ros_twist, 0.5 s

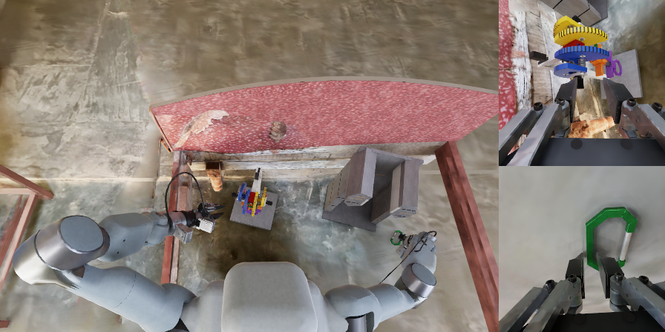R 310 -768 11, 28 -22 -93, 63 78 0, 16. L 351 127 465, 38 -66 -65, -72 24 -66, 30. Camera 53 30 1549, 40 -1 -91, -1 -100 0

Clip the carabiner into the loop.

right_twist: {linear: {x: 0.001, y: 0.002, z: 0.011}, angular: {x: 0.00, y: 0.00, z: 0.00}}
right_gripper: {position: 0.000}
left_twist: {linear: {x: 0.000, y: 0.000, z: 0.000}, angular: {x: 0.00, y: 0.00, z: 0.00}}
left_gripper: {position: 0.031}
